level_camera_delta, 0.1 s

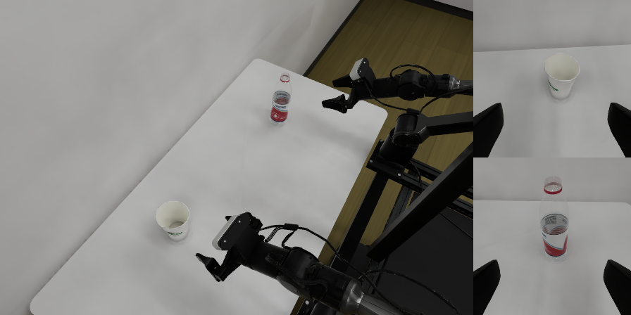R 300 716 739, -78 51 37, 45 5 89, 99. L -38 697 265, -69 55 48, 57 0 82, 99. Camera 935, 1 82 57, 100 -1 0

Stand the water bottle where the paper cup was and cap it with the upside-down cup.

R461524522506499505500 L457544541502503503500
